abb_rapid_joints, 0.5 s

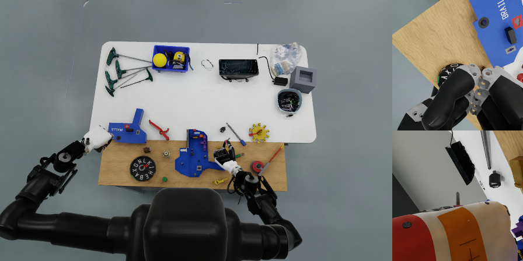R joints -2 -16 56 88 53 -22 3, 402 -165 98, 99 -12 -4, 3 51 -86, 13, tips -40 132 182, -44 169 202, -46 125 145, -65 132 133, -87 137 128. L joints -24 77 -34 -97 113 -2 -13, 341 371 188, -10 -18 -98, 87 -50 1, 0, tips 37 119 195, 39 156 206, 41 119 149, 61 124 139, 84 127 136. Camera 79 -25 1306, 29 1 -96, 4 -100 0
T_ROB_R: MoveAbsJ [-1.6,-15.6,55.8,88.3,52.6,-22.0,2.9], vmax, fine, tool0;
T_ROB_R: g_MoveTo 12.8;
T_ROB_R: Set_thumb [-40.1,132.1,182.3];
T_ROB_R: Set_index [-44.2,169.3,201.9];
T_ROB_R: Set_middle [-46.5,125.5,144.7];
T_ROB_R: Set_ring [-65.0,131.6,132.7];
T_ROB_R: Set_little [-87.2,136.7,128.2];
T_ROB_L: MoveAbsJ [-24.4,77.0,-33.9,-96.6,113.0,-2.2,-13.2], vmax, fine, tool0;
T_ROB_L: g_MoveTo 0.3;
T_ROB_L: Set_thumb [36.7,118.6,194.9];
T_ROB_L: Set_index [38.7,155.9,205.9];
T_ROB_L: Set_middle [41.1,118.9,149.0];
T_ROB_L: Set_ring [61.3,124.0,139.2];
T_ROB_L: Set_little [84.3,126.8,136.3];

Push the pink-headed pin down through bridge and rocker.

T_ROB_R: MoveAbsJ [3.1,-13.1,55.4,85.2,78.4,-24.5,6.2], vmax, fine, tool0;
T_ROB_R: g_MoveTo 0.0;
T_ROB_R: Set_thumb [-40.1,132.0,182.3];
T_ROB_R: Set_index [-44.2,169.2,201.9];
T_ROB_R: Set_little [-87.3,136.7,128.2];
T_ROB_L: g_MoveTo 0.0;
T_ROB_L: Set_thumb [36.6,118.3,195.0];
T_ROB_L: Set_index [38.7,155.6,205.8];
T_ROB_L: Set_middle [41.1,119.0,148.9];
